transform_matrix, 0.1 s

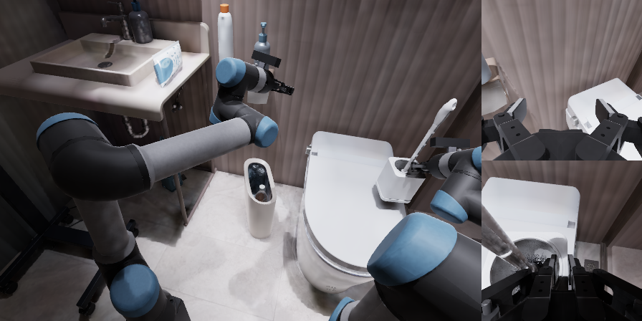R 577 -404 623, 67 11 -73, 16 -99 0, 14. L 666 99 811, 79 -41 -46, -46 -89 0, 85. Camera -196 -1 1234, 71 21 -67, 28 -96 0
right matrix: 0.723 0.163 0.671 0.577 0.122 -0.987 0.108 -0.404 0.680 0.004 -0.734 0.623; gripper: 0.014
left matrix: 0.410 -0.461 0.787 0.666 -0.218 -0.887 -0.407 0.099 0.886 -0.005 -0.465 0.811; gripper: 0.085

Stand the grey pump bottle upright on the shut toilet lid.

right matrix: 0.725 -0.121 0.678 0.588 -0.079 -0.992 -0.094 -0.495 0.685 0.015 -0.729 0.616; gripper: 0.000
left matrix: 0.326 -0.335 0.884 0.738 -0.121 -0.942 -0.312 0.179 0.937 -0.005 -0.348 0.839
